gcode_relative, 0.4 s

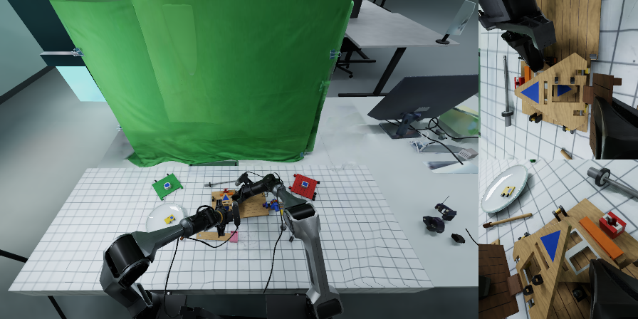R 440 4 35, 3 77 -64, 86 -35 -38, 0. L 315 35 75, 44 -20 -87, -90 -12 -42, 4. Camera -58 -43 899, 65 2 -76, 2 -100 -1

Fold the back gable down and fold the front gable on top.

T2 G91 G1 X-0.7 Y1.3 Z-2.3 A0.0 B0.0 C0.0 S0.0
